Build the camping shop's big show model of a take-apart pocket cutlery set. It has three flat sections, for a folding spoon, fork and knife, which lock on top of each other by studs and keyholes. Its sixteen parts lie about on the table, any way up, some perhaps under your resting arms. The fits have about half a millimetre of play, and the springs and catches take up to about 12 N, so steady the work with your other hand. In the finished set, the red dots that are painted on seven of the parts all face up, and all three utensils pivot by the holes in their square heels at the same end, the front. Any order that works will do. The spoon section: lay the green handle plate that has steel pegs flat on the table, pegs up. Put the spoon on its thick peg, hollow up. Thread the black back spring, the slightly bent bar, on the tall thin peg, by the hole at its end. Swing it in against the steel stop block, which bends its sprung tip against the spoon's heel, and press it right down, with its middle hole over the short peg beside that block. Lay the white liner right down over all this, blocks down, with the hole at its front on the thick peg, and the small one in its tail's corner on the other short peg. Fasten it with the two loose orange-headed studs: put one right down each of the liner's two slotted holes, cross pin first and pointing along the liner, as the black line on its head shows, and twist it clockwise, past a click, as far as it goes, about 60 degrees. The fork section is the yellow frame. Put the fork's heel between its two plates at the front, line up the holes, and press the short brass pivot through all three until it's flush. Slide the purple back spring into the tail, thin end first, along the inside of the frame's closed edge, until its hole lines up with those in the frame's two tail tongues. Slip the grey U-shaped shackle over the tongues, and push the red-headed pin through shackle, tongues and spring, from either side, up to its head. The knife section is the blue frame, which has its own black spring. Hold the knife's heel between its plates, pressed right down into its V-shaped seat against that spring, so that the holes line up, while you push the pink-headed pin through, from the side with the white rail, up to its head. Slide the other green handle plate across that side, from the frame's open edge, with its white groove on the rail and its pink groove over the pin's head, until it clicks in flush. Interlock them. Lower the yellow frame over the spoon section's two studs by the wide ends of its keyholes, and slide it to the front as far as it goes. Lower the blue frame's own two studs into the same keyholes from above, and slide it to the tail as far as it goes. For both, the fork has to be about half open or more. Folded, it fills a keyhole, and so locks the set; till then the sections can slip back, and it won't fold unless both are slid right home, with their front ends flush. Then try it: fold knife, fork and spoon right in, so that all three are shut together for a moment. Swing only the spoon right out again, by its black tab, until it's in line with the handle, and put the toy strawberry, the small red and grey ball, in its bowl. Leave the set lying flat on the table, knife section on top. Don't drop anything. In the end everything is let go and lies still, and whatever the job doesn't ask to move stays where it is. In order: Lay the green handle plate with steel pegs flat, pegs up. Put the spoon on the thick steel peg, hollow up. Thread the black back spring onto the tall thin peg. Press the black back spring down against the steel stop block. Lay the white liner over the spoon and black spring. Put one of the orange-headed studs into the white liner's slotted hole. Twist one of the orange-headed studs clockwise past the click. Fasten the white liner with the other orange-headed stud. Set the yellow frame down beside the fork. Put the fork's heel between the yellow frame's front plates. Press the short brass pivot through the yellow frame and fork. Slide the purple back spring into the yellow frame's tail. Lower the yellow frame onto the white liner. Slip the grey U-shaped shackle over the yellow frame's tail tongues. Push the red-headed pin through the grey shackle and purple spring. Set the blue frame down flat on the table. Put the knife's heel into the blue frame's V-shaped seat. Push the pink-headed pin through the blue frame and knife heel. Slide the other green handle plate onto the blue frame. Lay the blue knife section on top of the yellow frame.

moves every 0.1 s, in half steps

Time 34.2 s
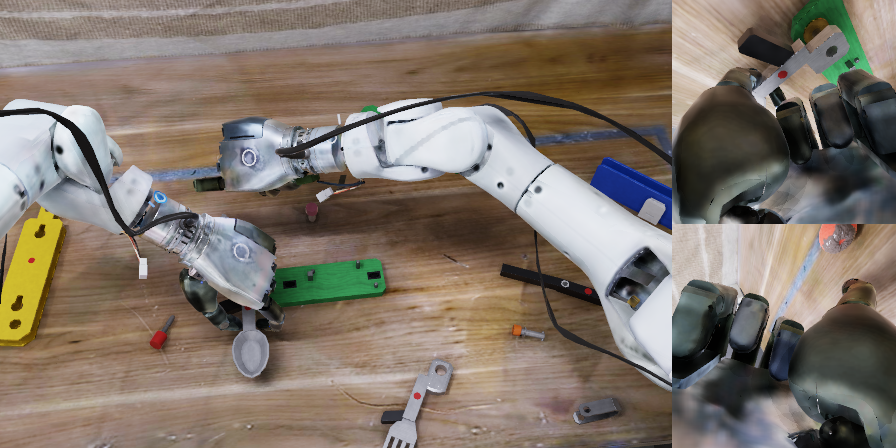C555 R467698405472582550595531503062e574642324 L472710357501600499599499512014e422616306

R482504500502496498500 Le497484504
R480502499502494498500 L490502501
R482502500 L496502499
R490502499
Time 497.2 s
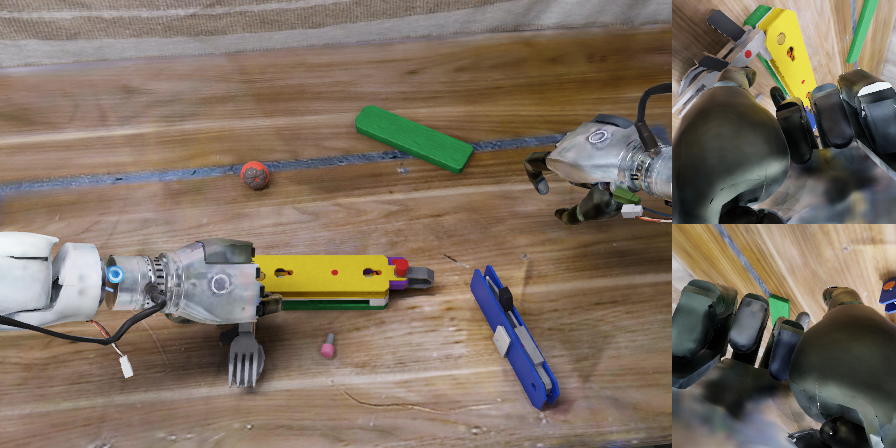C555 R567686389492598519545521413024e632633273 L474698358508586550596480520023e397636264

R503494506 L575518486510536515500
L574518488510536515500
Re492524497 L569520485508534513500
R502504500e492526497 L560516488507528511500
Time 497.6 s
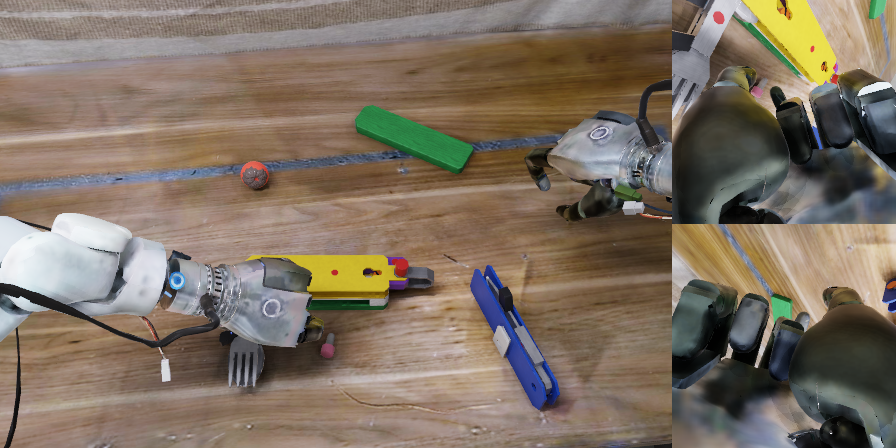C555 R567686389492598520545521413024e632634273 L486703355510584554599490497023e402638273

L548514488505522509500
R502498502 L531506492503514504500
L525504493501512504500
L523506495503512504500
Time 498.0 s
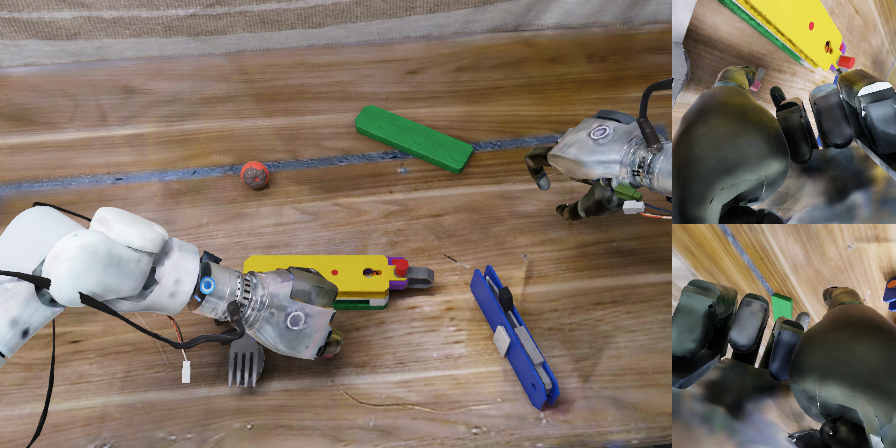C555 R567685390492598520545521413024e631636273 L491705354511583554599495487023e405638277

L525506495503512504500
L521506495501510504500
L519504496501508504500
Re496512499 L516506498502508502500
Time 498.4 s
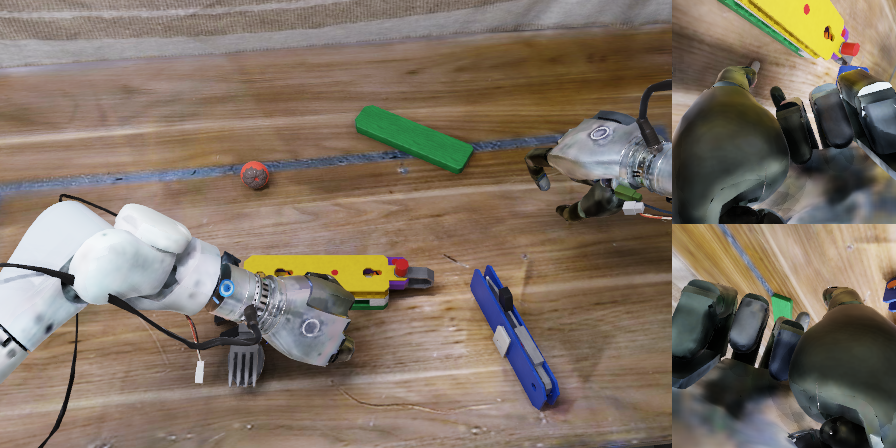C555 R567686389492598520545521413024e631636272 L495707353512583555598498481023e407638280

Re496512499 L517506496502508502500
L515506496502508502500
R502496502 L510500497
L506498499
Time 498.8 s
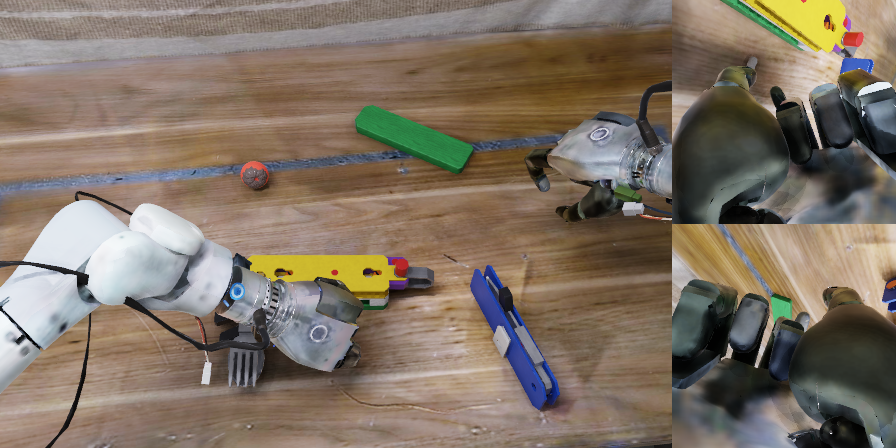C555 R567686389492598520545521413024e631637272 L496708353513582555597500478023e408638282

hold
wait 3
L500516500500498500500
L500536498
L499552494500496502500
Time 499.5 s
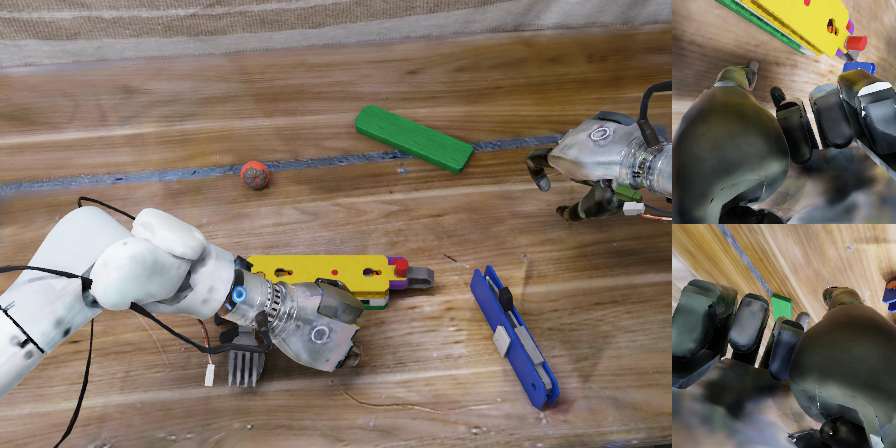C555 R567686389492598520545521413024e631637272 L497711354512582556598500479023e409639281

L501554490
L503534492
L501522494
L501518496
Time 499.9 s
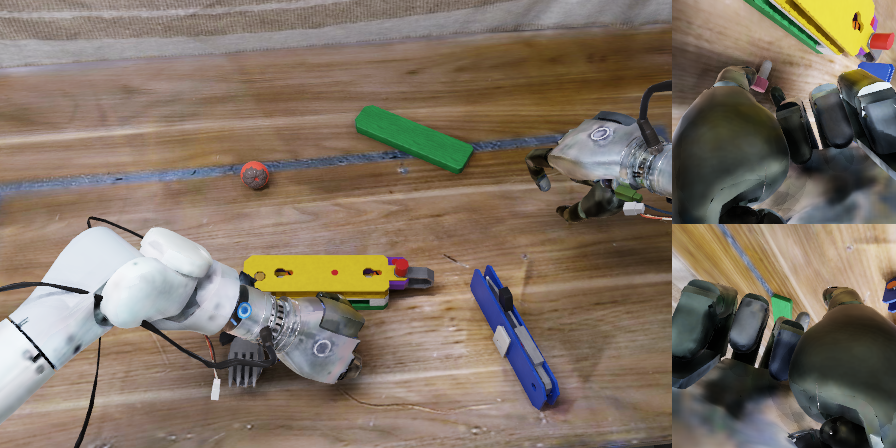C555 R567686389492598520545521413024e631637272 L497717353511582556598501480023e410641280

L501516496498498500476
L501510494498498500476
L500504498500500498490
L498504498500500500490
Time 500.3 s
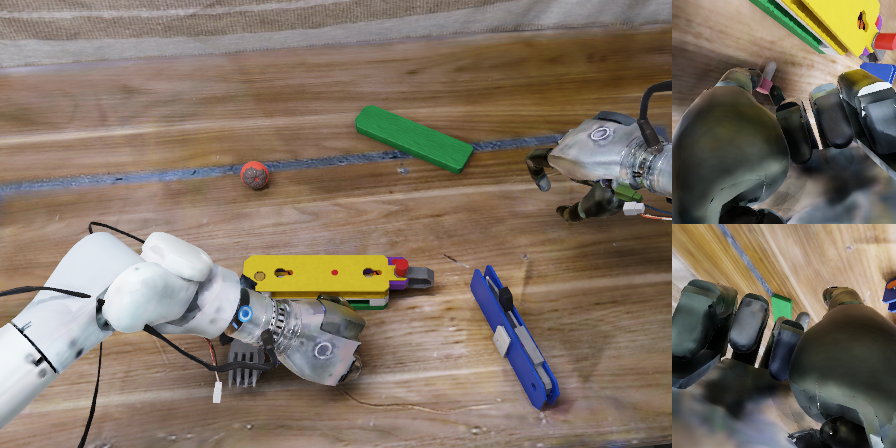C555 R567686389492598520545521413024e631637272 L497718353512582556598500480013e410641280

L496504497498500500490
L498476498
L498448498
L499452506
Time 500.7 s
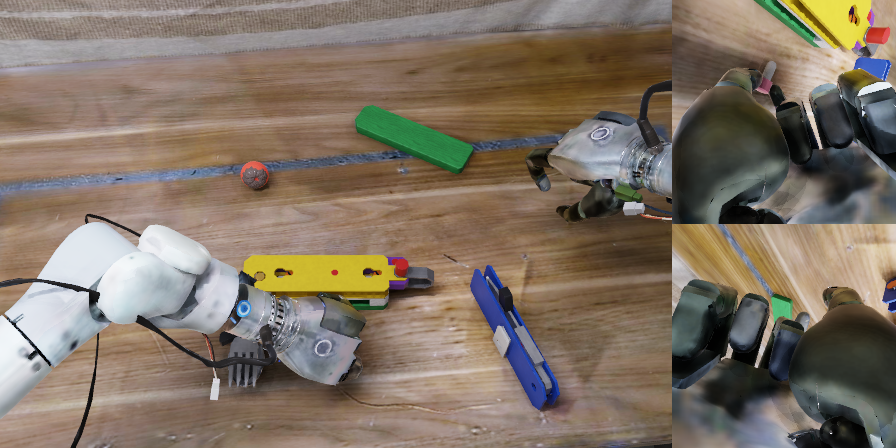C555 R567686389492598520545521413024e631637272 L497715351512583554598499480013e410640280

L497476510
L496498501
hold
hold
R493508473494492501491 L517498494504510503490
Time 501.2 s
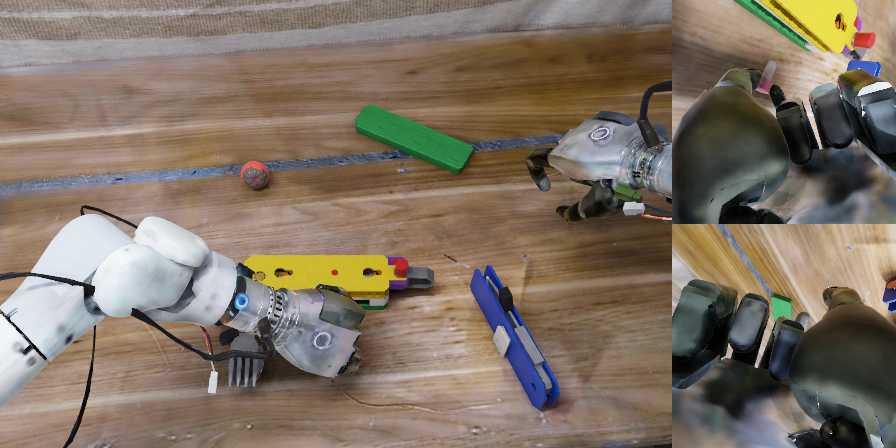C555 R567686389491598519545521413023e631637272 L497712353512582556598500479013e409639281

R487518446486482502491 L536498487508520503490
R488522440486480502500 L548494484510524503490
R492520440486482502492 L553494483510524503490
R489520434484480502491 L552492485510526501490
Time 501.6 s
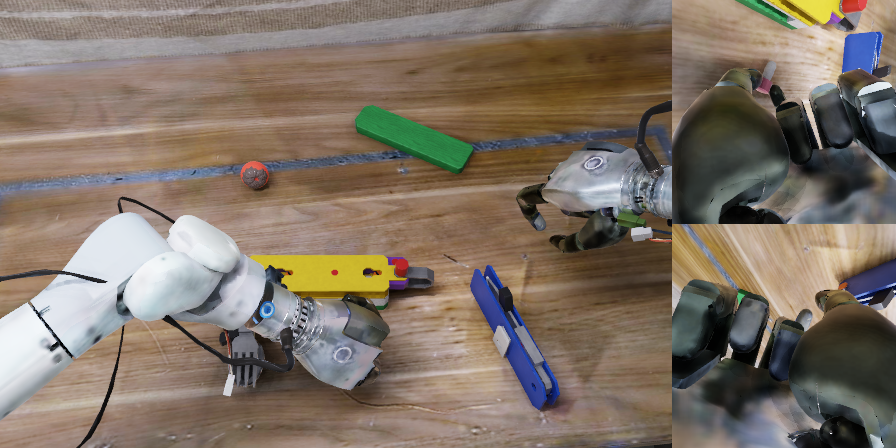C555 R563690376487599508557514419009e632635271 L505712350518579558594504465013e412639285

R490520440486480502500 L550492484508524501490
R490522440486480502494e498508500 L548494484510524503490
R489526432484480502494e496512501 L552494485510526503490
R486522438483482504500 L551494482508526503490
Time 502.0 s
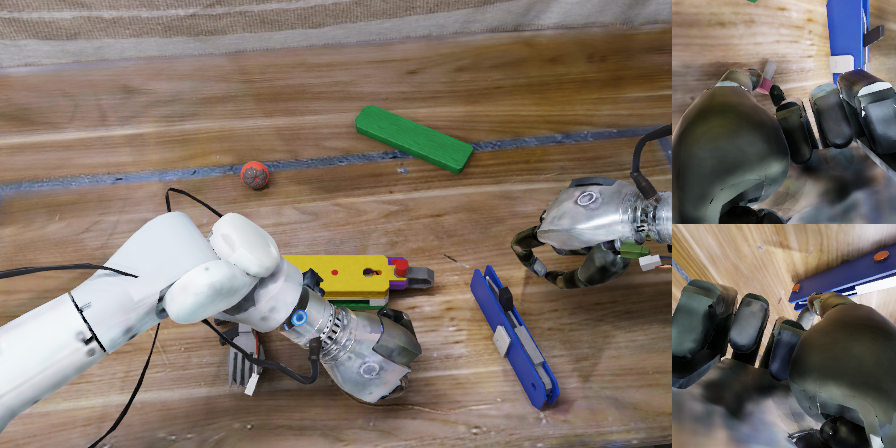C555 R561693364485599495568507427000e632635271 L514711347526576559586509450013e416637289

R486520440483480504500 L548494484508524503490
R487524434484478502500 L548494486510524503490
R488524438486480502500e495510507 L546496486510524503490
R492540455488486500500e489526507 L555496483510528503490
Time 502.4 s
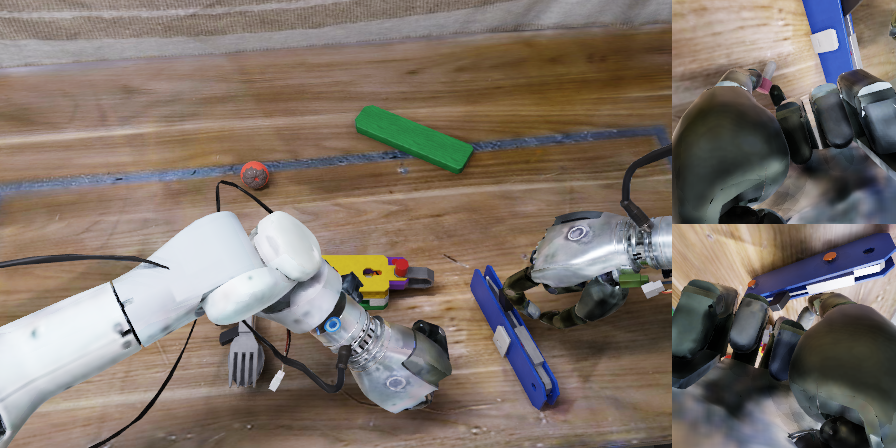C555 R558697352484597484577502436000e631635272 L523710344534573559577514438013e421635295

R492552469490490501500 L563496480512534504490
R496544481494494499500 L572492477514536504490e544464548
R497528492 L570494477513536506490e550458551
R498516498 L565494482515536506490
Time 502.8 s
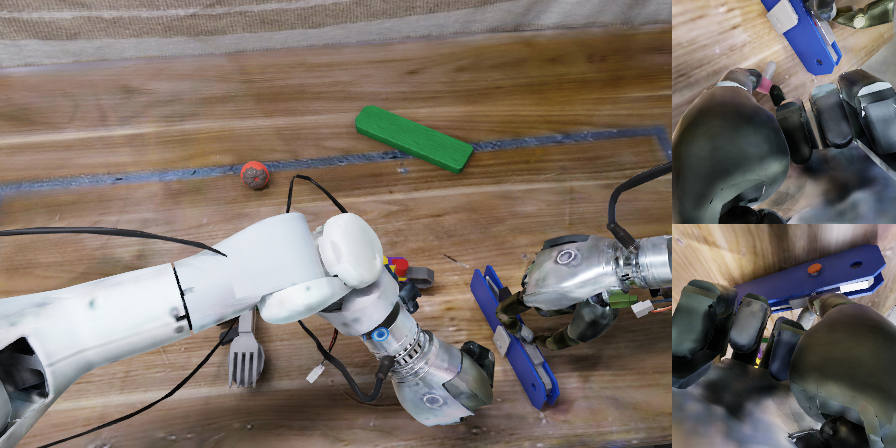C555 R558705349485597480579500439000e630639273 L536709340546569556560522423013e429630303

R498516498 L563494482515536506490
R498512498 L542496485507522505490
R501510496 L538498487506518503490e537462529
R503512492 L535500493508520503490e538456529
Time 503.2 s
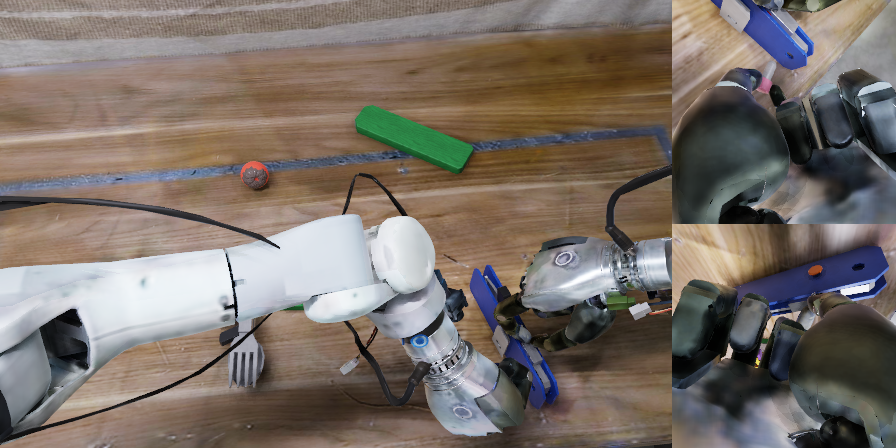C555 R557705349484597481579501439000e629640273 L546708336554567551546527416013e437625308

R503514492 L533498494511522506490
R503514492 L523498497507514505490
R503512492 L519506496504508503490
R503510492 L512514500e519482511
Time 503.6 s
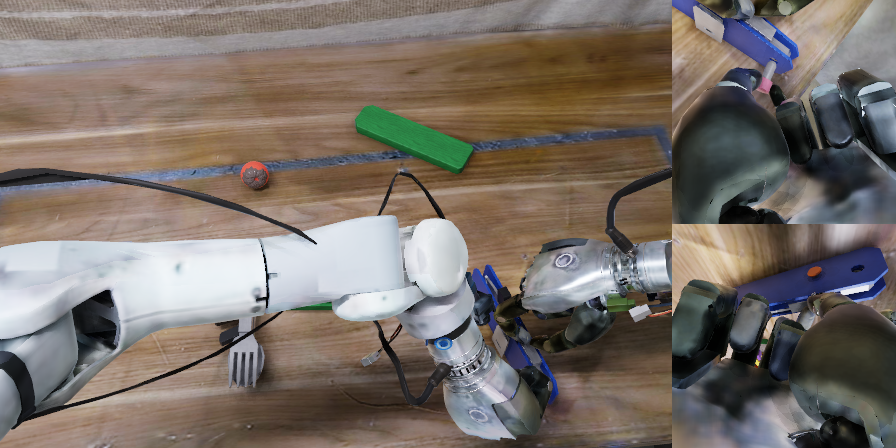C555 R557706349484597481579501439000e629640273 L550709335557566549538532413013e443621311

R503510492 L508518499502504500490e517480510
R503510492 L503516504504504503490
R503510492 L503516504502504502490
R503510492 L508514501
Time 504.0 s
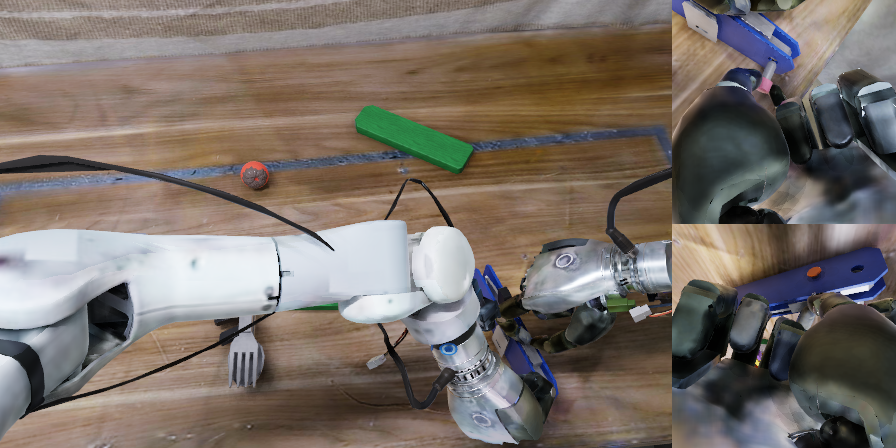C555 R557706349484597481579501439000e629640273 L552712336558565549536533413013e445619312

R503510492 L506514501
R503510494 L504510497e511488506
R503510494 L503506496e507486507
R503510494 L497500504
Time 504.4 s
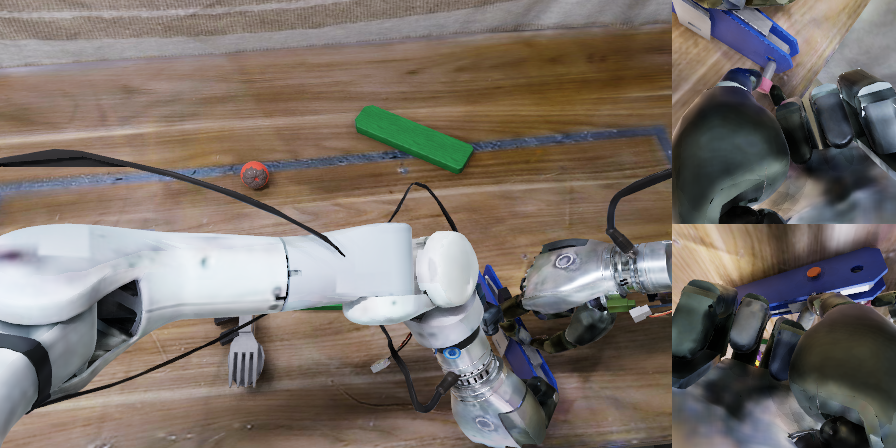C555 R557706349484597481579501439000e629640273 L553713335558566548536532412013e447618312

R503510494 L497500506
R503510494
R503510494
R503510494
R503510494
R503510494
R503510494
R503510494
R503510494
R503510494
R503510494 L500500500492502497490
R503510494 L500500502485502494490
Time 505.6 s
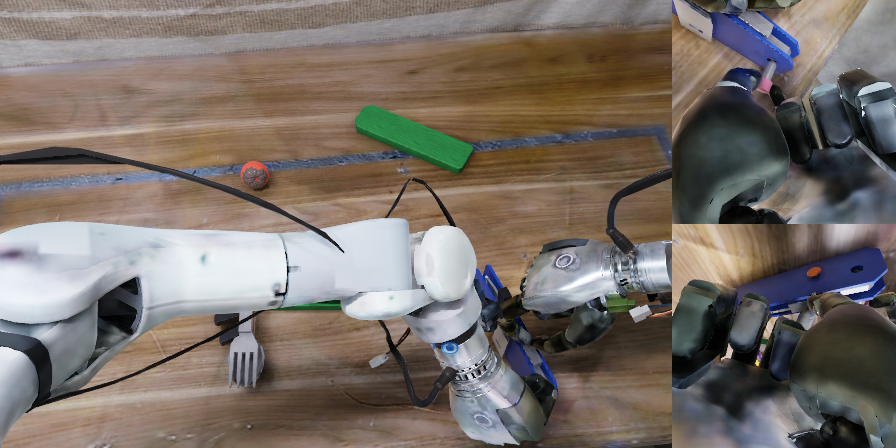C555 R557706349484597481579501439000e629640273 L553713335560566546535530411013e447618313

R503510494 L497502504481500493490
R503510494 L497502504479498493490e516494502
R503510494 L500502500486498496490e514490504
R503510494 L493504507
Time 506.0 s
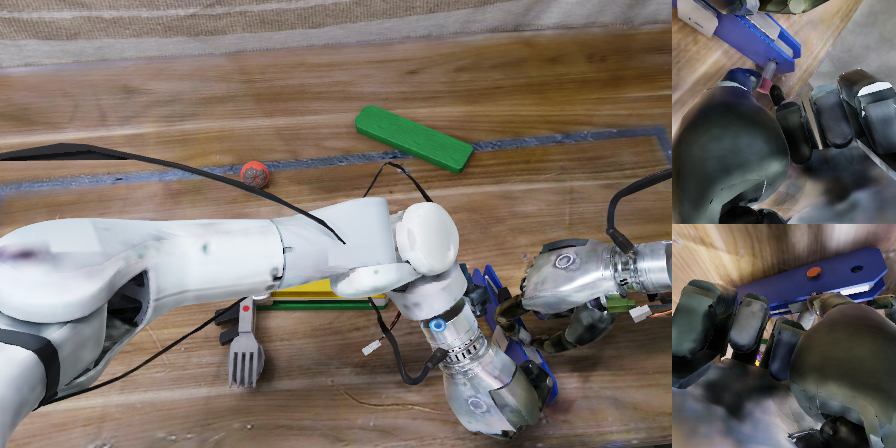C555 R557706349484597481579501439000e629640273 L552713336562568539537519409013e449618313

R503510494
R503510494
R503510494
R503510494
R503510494
R503510494
R503510494
R503510494
R503510494
R503510494
R503510494
R503510494
R503510494 L502500500
R503510494
R503510494 L502498500e509478507
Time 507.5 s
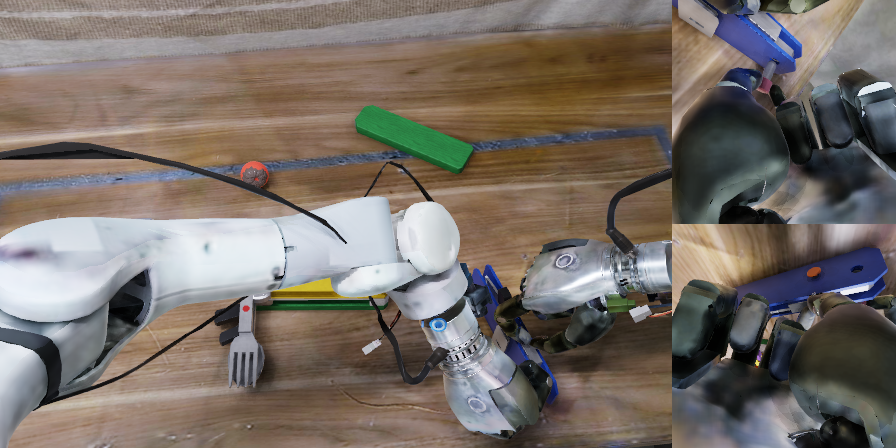C555 R557706349484597481579501439000e629640273 L553713336562569538537518409013e449617313

R503510494 L504498503e511474510
R503510494 L503500508
R503510494 L503502506
R503510494 L508500503
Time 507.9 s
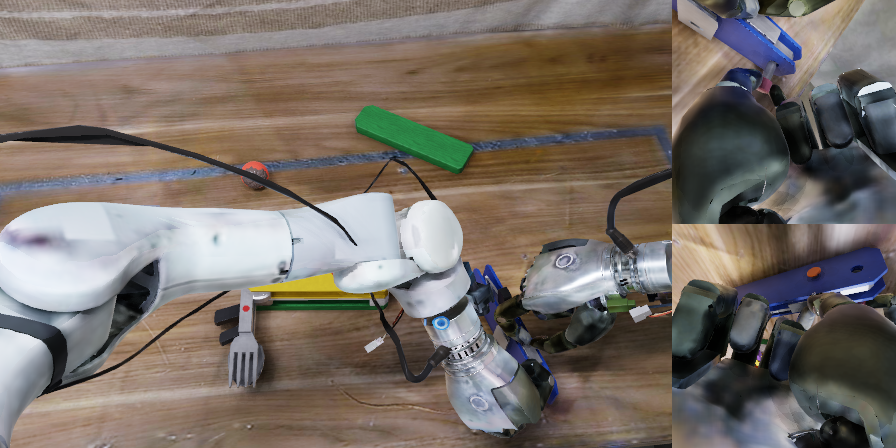C555 R557706349484597481579501439000e629640273 L553713336561569539536519409013e451614314

R503510494 L508498501
R503510494 L508498503e513482506
R503510494 L510498503e515480506
R503510494 L507500505
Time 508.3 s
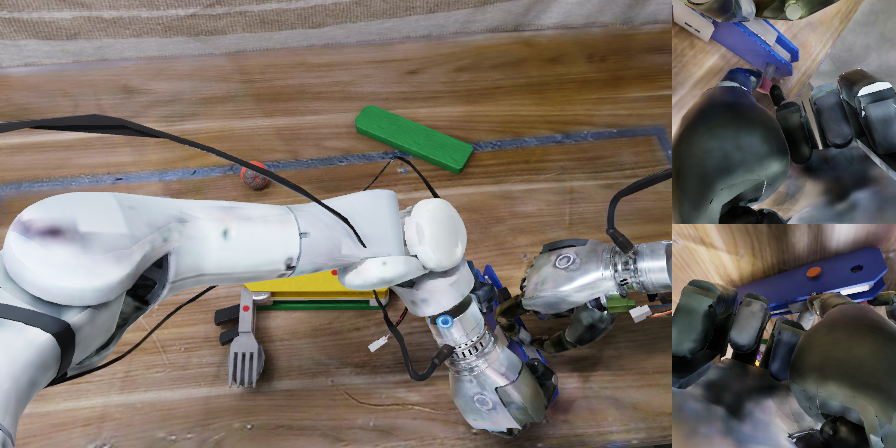C555 R557706349484597481579501439000e629640273 L554713336561569538536518409013e453612315

R503510494 L507500505
R503510494 L506500503
R503510492 L504500503
R501510492 L504498503
R501510492 L504498503
R501510492 L504500503
R503510492
R503508492
R501508494
R501508494
R501508494
R501508492
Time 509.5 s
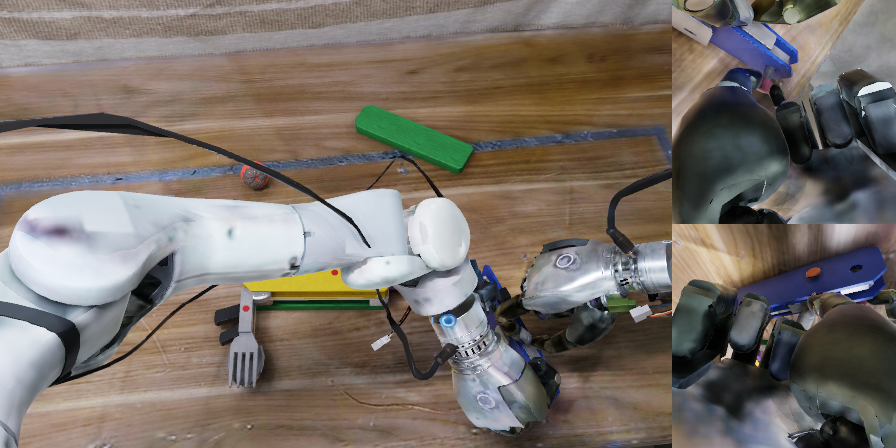C555 R558706349484597481579501439000e629640273 L555713337561569538536519409013e454612315

R501508492
R501508494 L506500503
R501508494 L511500506
R501508494 L515500506498498500490
R501508494 L515500506
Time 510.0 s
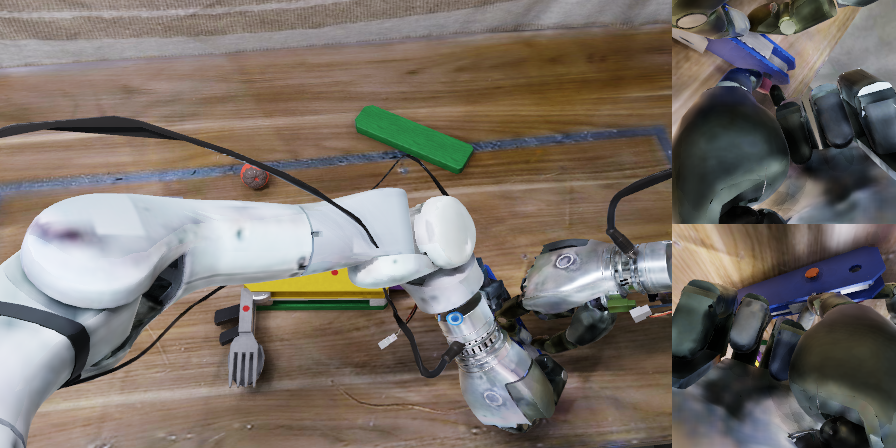C555 R558706349484597481579501439000e629640273 L557713338562569539537518409013e456613314

R501508494 L508500503498498500514
R501508494 L502500500498498500513e508492501
R501508494 L500500500498500500510e506490503
R501508494 L497502504
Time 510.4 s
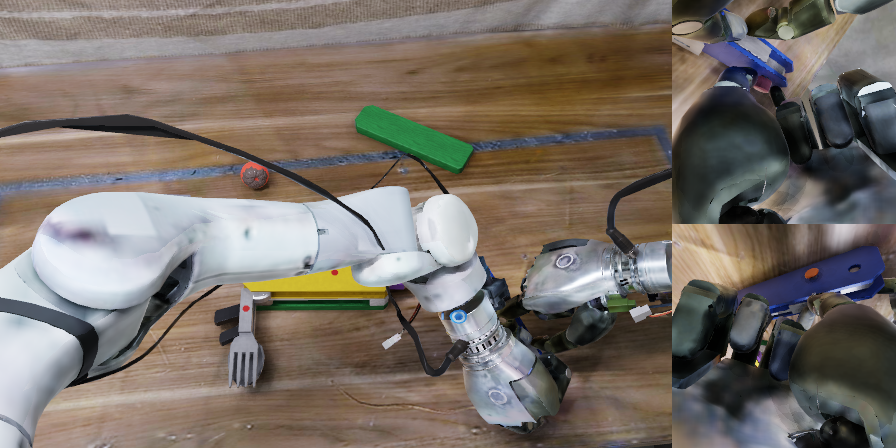C555 R558706349484597481579500439000e629640273 L558713338561569538538517409021e458612314

R501508494
R501508494
R501508494 L490498497
R501508494 L485498494
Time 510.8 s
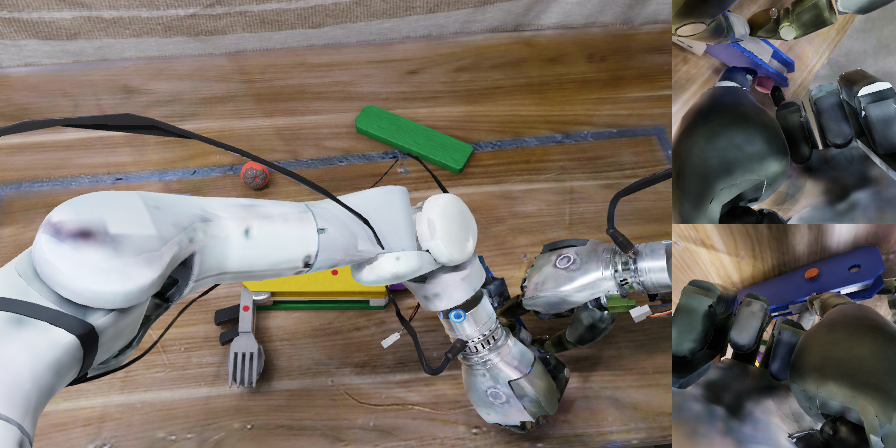C555 R558706349484597481579500439000e629640273 L557713338561569538538517409021e457612315

R501508494 L481498491
R501508494 L483500492
R501508494 L483500492
R501508494 L483500492e489478505
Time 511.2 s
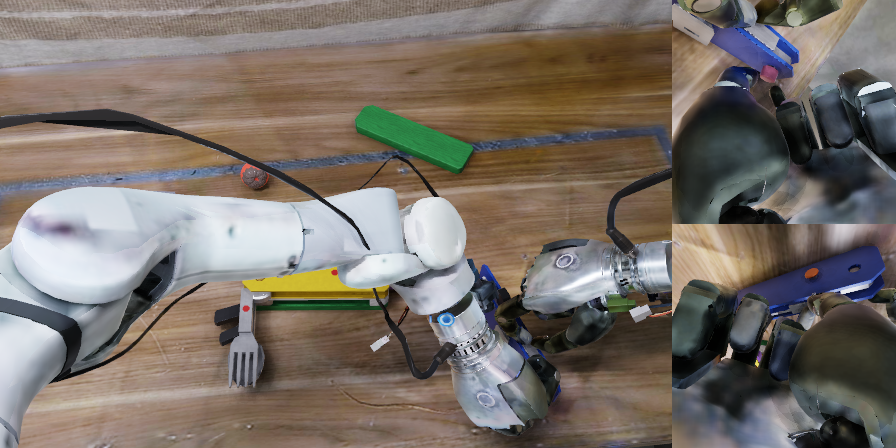C555 R558706349484597481579500439000e629640273 L555713337562569538538517409021e454611315

R501508494 L487500494e495478505
R501508494 L488502498
R501506494 L495500495
R501508494 L499498494
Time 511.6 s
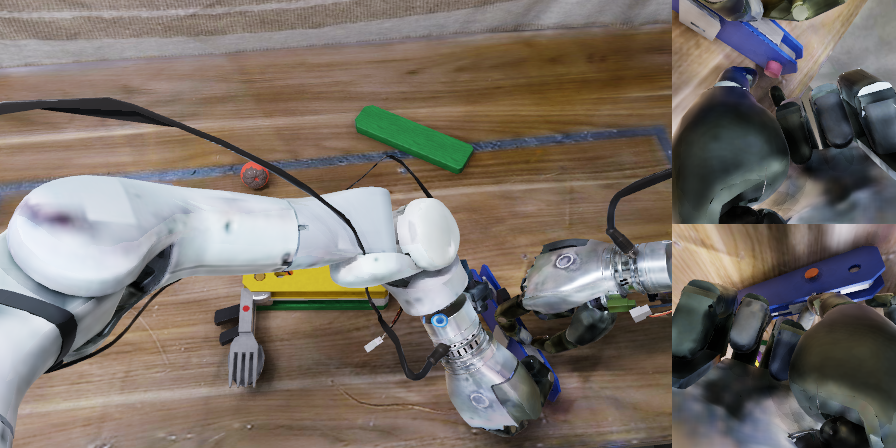C555 R558706349484597481579500439000e629640273 L553713337561569539538517409021e454609315

R501508494 L501498494
R501508494 L499500496
R501506494 L499500496
R501506494 L499500496
R501508494 L499500496
R501508494 L499500496
R501508494 L499500496
R501506494
R501506494
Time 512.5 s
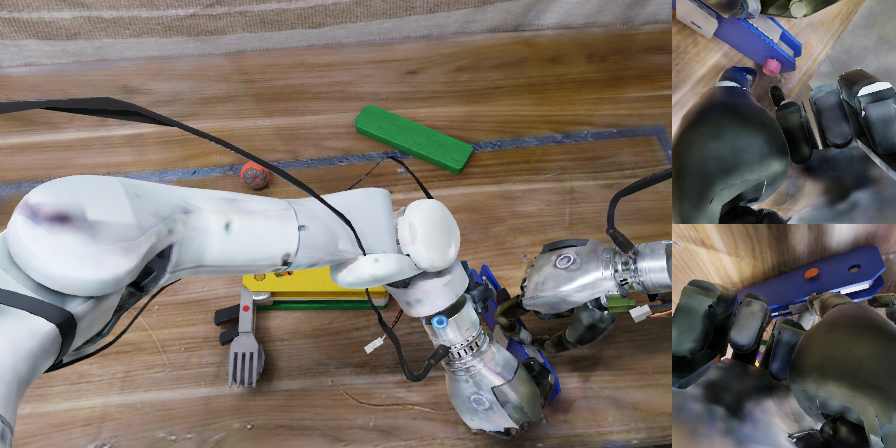C555 R558706349484597481579500439000e629640273 L553713336561569538538517409021e454609315

R501508494
R501508494
R501508494 L500508498500500500478
R501508494 L502514498500500500478
R501506494 L502514498
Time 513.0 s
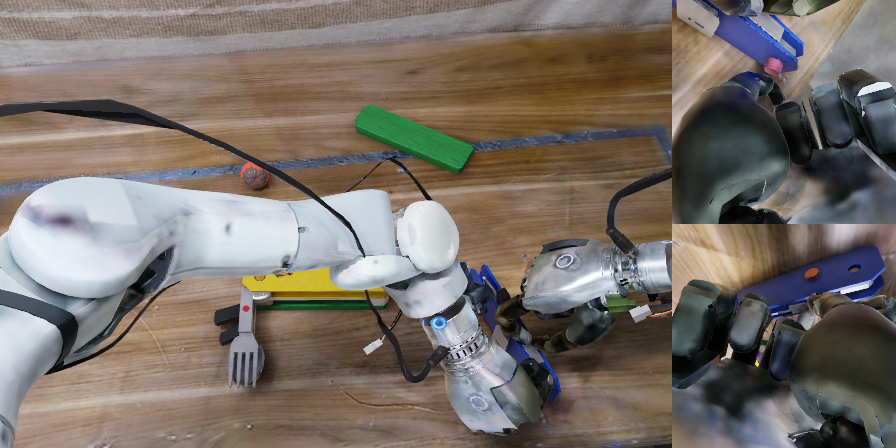C555 R558706349484597481579500439000e629640273 L553714336561569538538517409000e454609315

R501506494 L502508498
R501508494 L502504498
R501508494 L508502501
R501508494 L512502504
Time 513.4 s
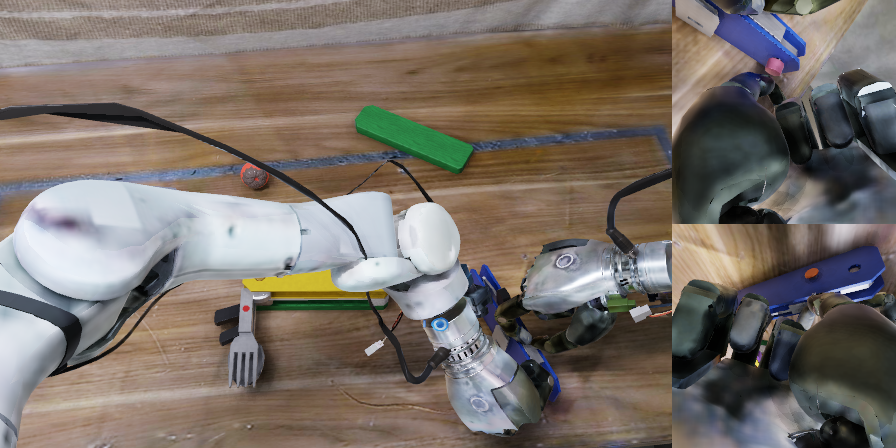C555 R558706349484597481579500439000e629640273 L553715336561569538538517409000e455610315

R501506494 L510502501
R501506494 L512502504e518492500
R501508494 L516502504e522490501
R501508494 L511500508
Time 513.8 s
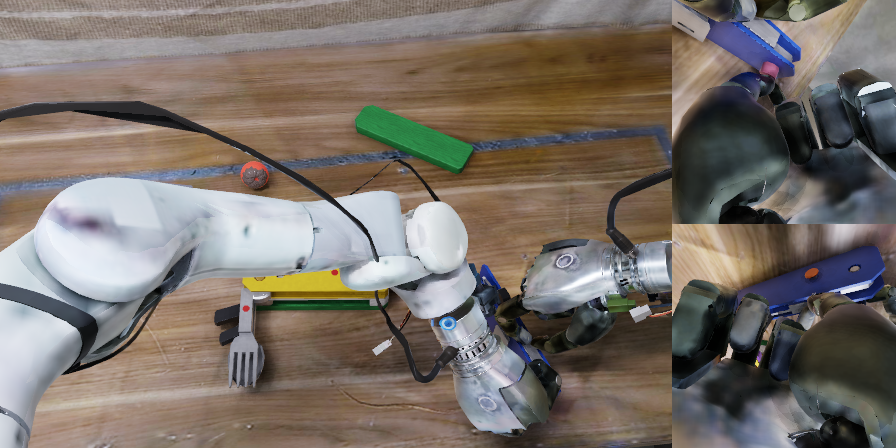C555 R558706349484597481579500439000e629640273 L556715336562569537537516409000e458609315

R501508494 L507496507
R501506494 L505496507
R501506494 L505496507
R501508494 L505496507
R501508494 L505496507
R501506494 L505496507
R501506494 L505496507
R501508494 L505496505
R501508492 L503498504
R501506492 L503498504
R501506492 L503498504
R501508492 L503498504
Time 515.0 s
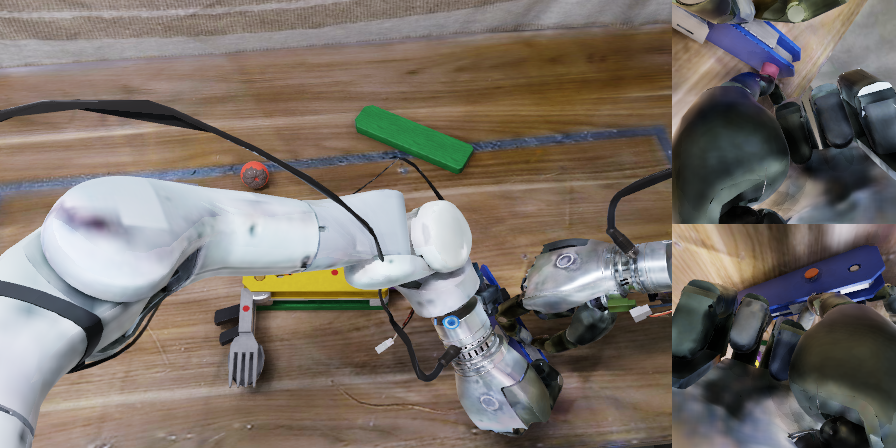C555 R558706349484597481579501439000e629640273 L556715337561570538537517409000e459609315

R501508492 L503498504
R501506492 L503498504
R501506492 L503498504
R501508492 L503498504
R499508492 L503498504
R499506492 L502498502
R499506492 L502498502
R499508492 L502498502
R499508492
R499506492
R499506492
R499508492
R499508490
R499506490 L490498497
R499506490 L481500493
R499504492 L481478493
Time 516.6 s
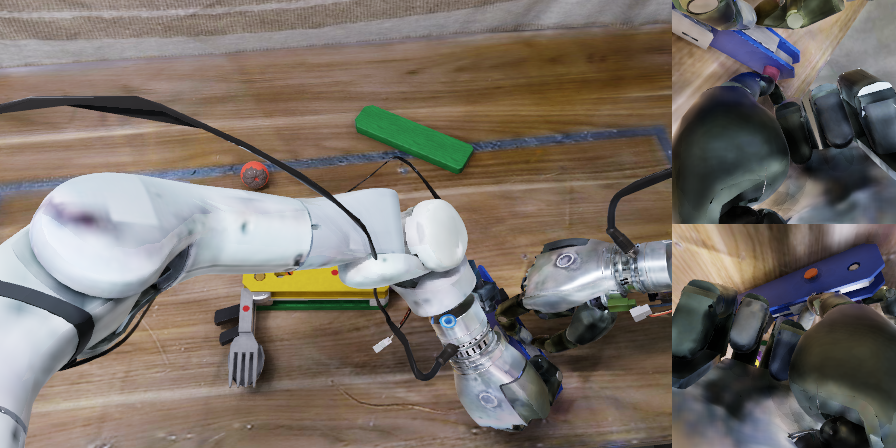C555 R558706349484597481579501439000e629640273 L555713338562568539538517409000e457607316

R499502496 L485466490
R498500498 L491460491
L491476491
R502488498 L491494491e500480502
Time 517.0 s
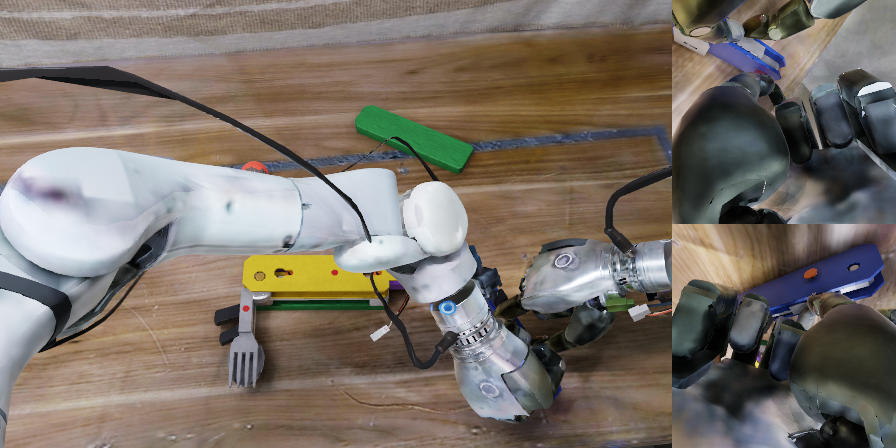C555 R558706349485597480579500439000e629640273 L555706338562568539539517409000e455603317

R502480498 L491506489e506486501
R500474502 L489512490
R497472508 L489512490
R499474506 L491510491
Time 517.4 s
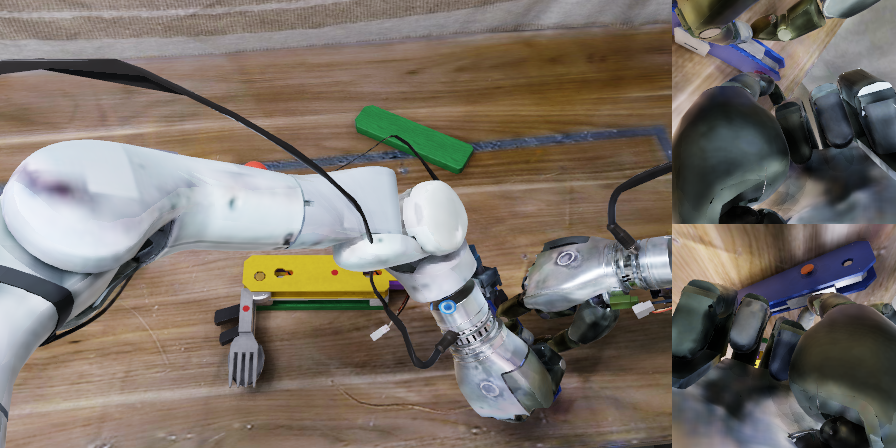C555 R558703348485597479579499439000e630638273 L555706338562568539539517409000e455601317

R499476506 L491508489
R499474508 L491508489
R499476508 L491510489
R499482506 L491510489
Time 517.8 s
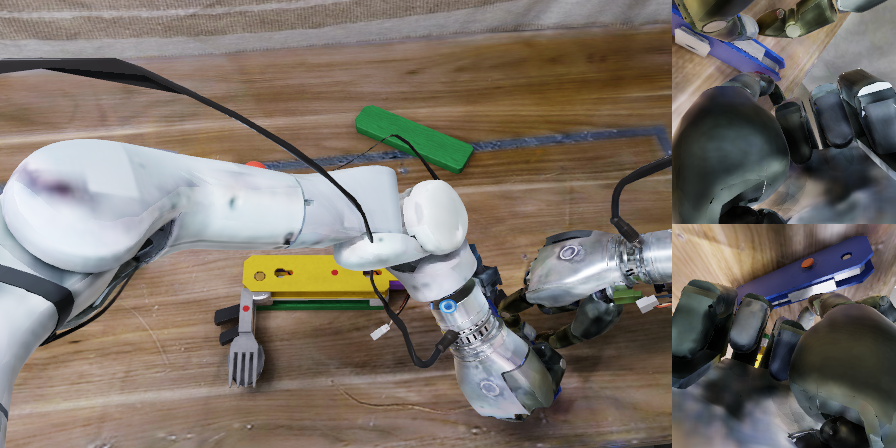C555 R558701348485597479579499439000e631637273 L555706338562568539539517409000e455601317

R499488506e498506498 L491510489
R499490506e498506498 L492510487
R497488508 L492510487
R499486508 L492510487
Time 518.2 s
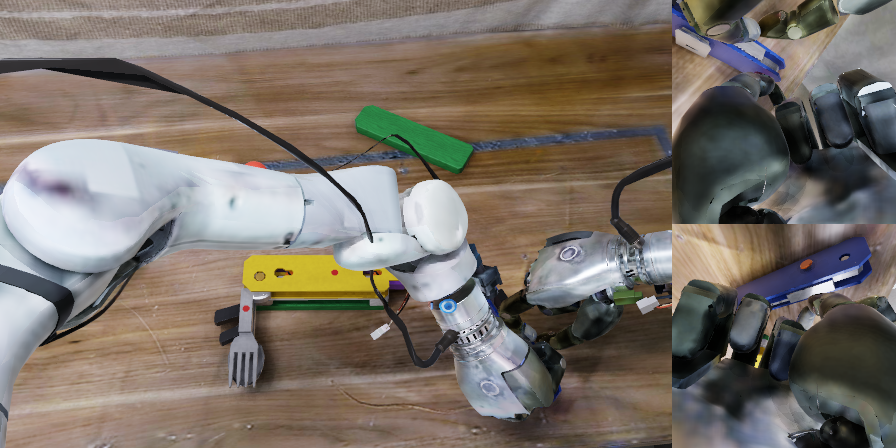C555 R558701348486597479580498439000e630637273 L555706338562568540539518409000e455601317

R499488508 L490510487
R499488508 L490510487
R497490506 L493508489
R497490506 L493506491
R499490506 L493506491
R499490508 L493506491
R499490508 L493506491
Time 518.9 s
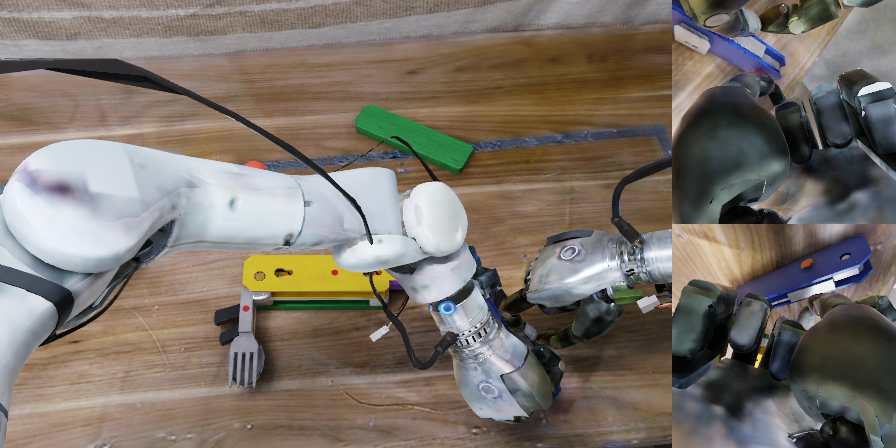C555 R558701348486597479579499439000e630637273 L555706337562568539538517409000e455601317

R499490508 L493506491
R497490506 L495504493
R497490506 L499504496
R499492504 L498502498
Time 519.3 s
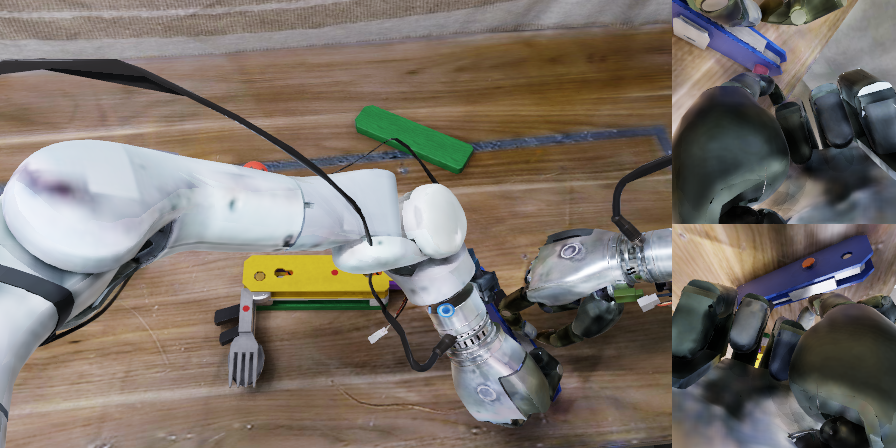C555 R558700348485597479579499439000e630637273 L554707336562569538538517409000e455601317

R499492504
R499492504
R499494504
R497494504
R499494504
R500496502
R500496502
R500496502
R499496504
R499496504
R500496502
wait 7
R501498494500514502500
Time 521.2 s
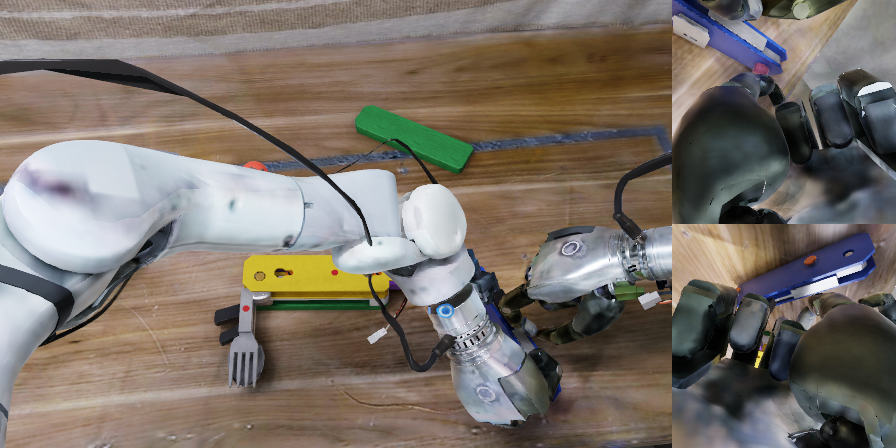C555 R558699349484597480578500438000e631637271 L554707336561569538538517409000e455601317

R504494486500528502500
R505494476500532502500
R505492476502532500500
R504508484502522500500
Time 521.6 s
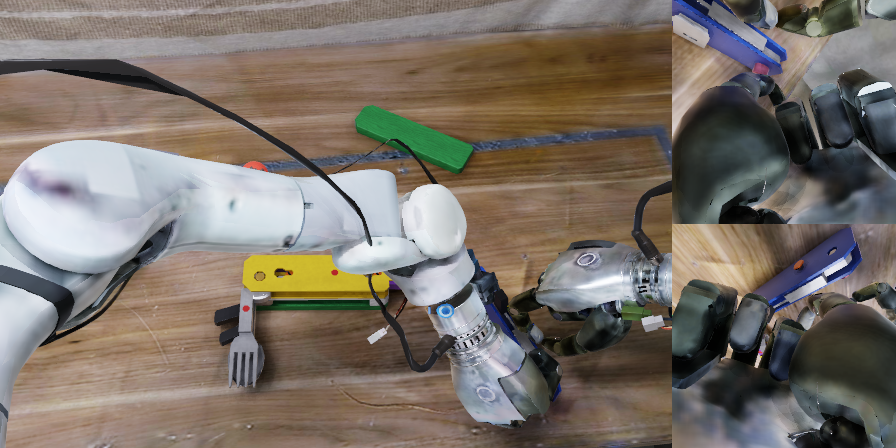C555 R559699345480597484563500423000e632639258 L554707336561569538538517409000e455601317

R499522490500510500500
R501528496
R499520496
R499518496
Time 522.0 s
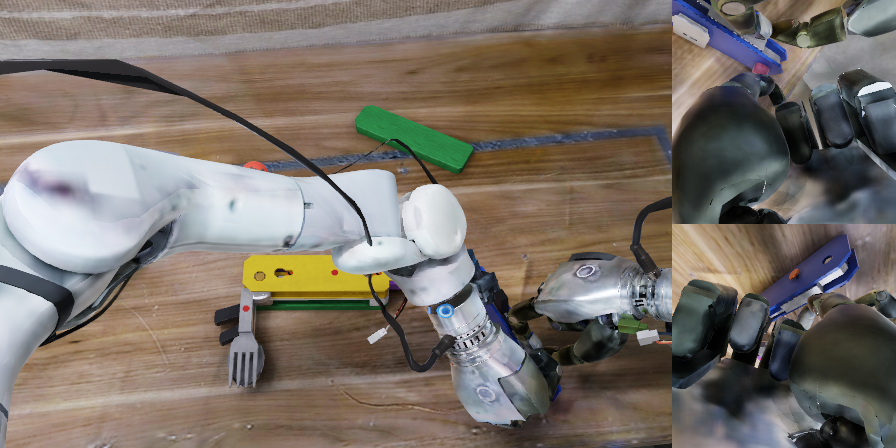C555 R559703345480597485561500421000e632641255 L554707336561569538538517409000e455601317

R498518498
R498514498
R500512498
R500514500
